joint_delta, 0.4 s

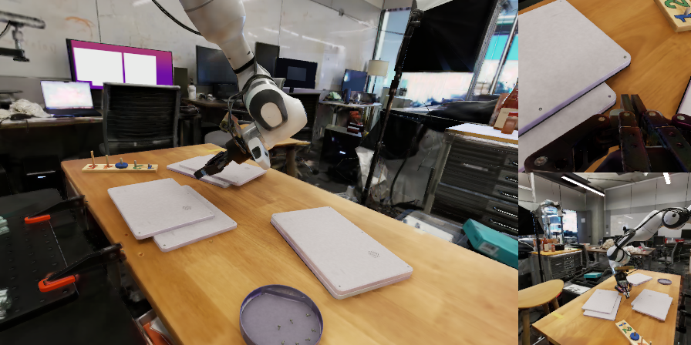R joints -6 52 2 -87 28 93 25, 514 96 44, -59 54 -60, 68 73 0, 2. Camera 107 -541 333, 67 66 -34, 72 -69 8

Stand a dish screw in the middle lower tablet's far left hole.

R503477500450506525486498
